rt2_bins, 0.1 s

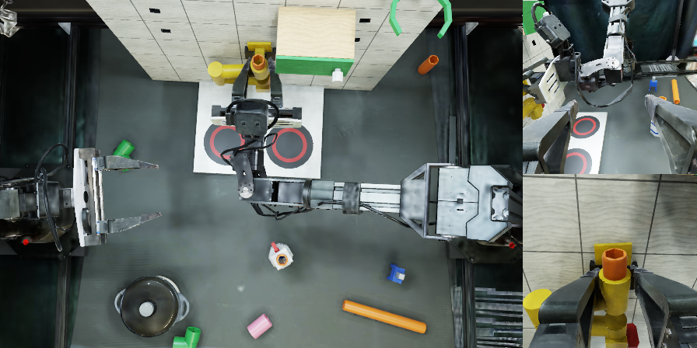R 252 12 228, 100 -5 -1, -4 -100 6, 28. L 33 178 267, 8 -100 1, -100 -8 -3, 68. Camera -2 0 949, 9 1 -100, 1 -100 -1

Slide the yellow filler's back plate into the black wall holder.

0 128 128 127 131 129 128 255 128 128 128 128 128 128 0
